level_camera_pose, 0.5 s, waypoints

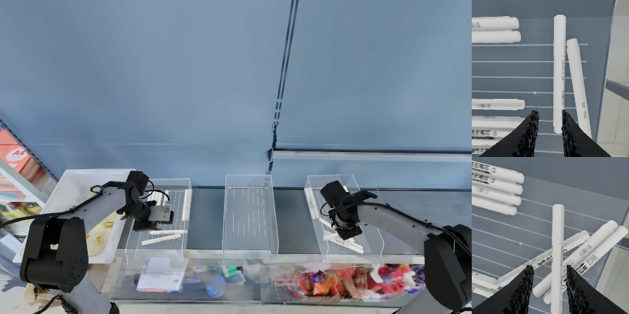R 374 827 374, 30 94 18, 29 10 -95, 34. L -290 836 390, 26 97 3, 3 2 -100, 25. Camera 890, -1 76 65, 100 1 0
R594707343530594518529510405034 L427709348526597503503502400025

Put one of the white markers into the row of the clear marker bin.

R594711342531594513529504404035 L427714346525597497504496400026
